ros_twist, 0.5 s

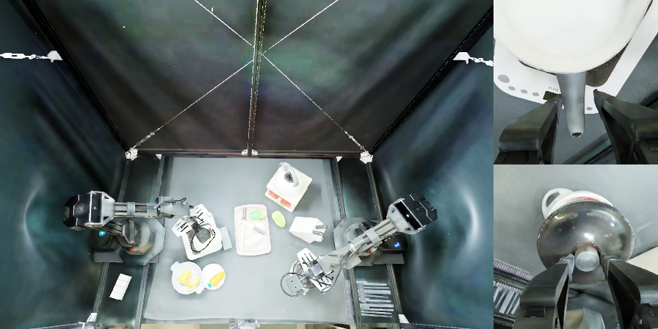R -137 -220 135, -1 2 -100, 86 51 0, 26. L 55 246 67, 0 2 -100, -70 72 1, 30. Camera -248 43 1250, 45 -2 -89, 0 -100 3

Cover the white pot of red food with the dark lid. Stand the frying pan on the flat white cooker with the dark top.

right_twist: {linear: {x: 0.000, y: 0.002, z: -0.060}, angular: {x: 0.00, y: 0.00, z: 0.00}}
right_gripper: {position: 0.000}
left_twist: {linear: {x: -0.058, y: -0.032, z: 0.078}, angular: {x: 0.04, y: 0.03, z: 0.33}}
left_gripper: {position: 0.059}
